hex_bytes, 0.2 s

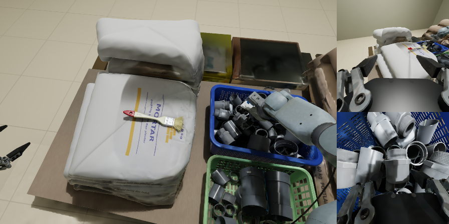R 384 891 507, -7 96 28, 71 -15 69, 77. L -426 516 256, 50 28 82, 85 0 -52, 101. Camera 1036, 0 84 54, 100 0 0

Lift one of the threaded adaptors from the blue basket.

7FD80981D7FB7F87FE4C2800800800800800800000
